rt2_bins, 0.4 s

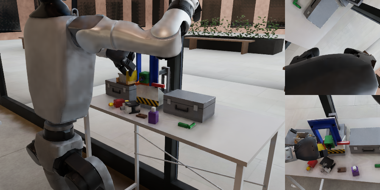R 344 -220 395, 60 8 -80, 54 69 48, 51, tips -27 55 130, -29 116 127, -56 47 56. L 303 34 170, 50 -1 -87, -1 -100 1, 19, tips 10 65 124, 8 89 129, 44 34 51. Camera -389 -638 381, 72 62 -30, 65 -76 0

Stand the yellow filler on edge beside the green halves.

0 128 128 128 128 128 128 102 128 128 128 128 128 128 128 128 128 135 127 125 131 127 130 255 128 128 128 128 128 128 128 128 128
